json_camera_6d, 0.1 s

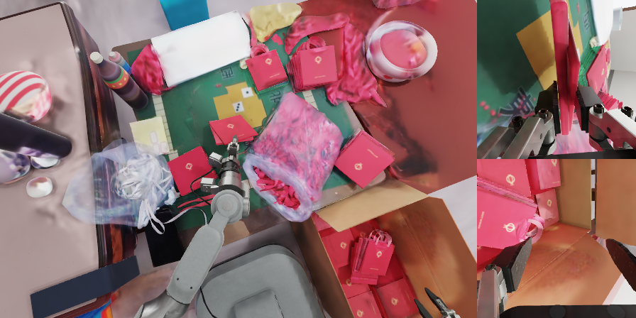R 565 421 654, -12 -58 81, -11 -80 -59, 79. L -11 -76 800, 9 -71 70, 6 -70 -71, 13. Camera 859, 0 -20 -98
{"right": {"position": [0.565, 0.421, 0.654], "rotation": [-0.986, 0.162, -0.036, -0.110, -0.800, -0.590], "gripper": 0.079}, "left": {"position": [-0.011, -0.076, 0.800], "rotation": [-0.994, -0.103, 0.021, 0.057, -0.699, -0.713], "gripper": 0.013}}

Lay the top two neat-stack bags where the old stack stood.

{"right": {"position": [0.565, 0.421, 0.654], "rotation": [-0.986, 0.161, -0.035, -0.110, -0.800, -0.590], "gripper": 0.080}, "left": {"position": [-0.011, -0.072, 0.811], "rotation": [-0.995, -0.099, 0.028, 0.050, -0.704, -0.709], "gripper": 0.026}}
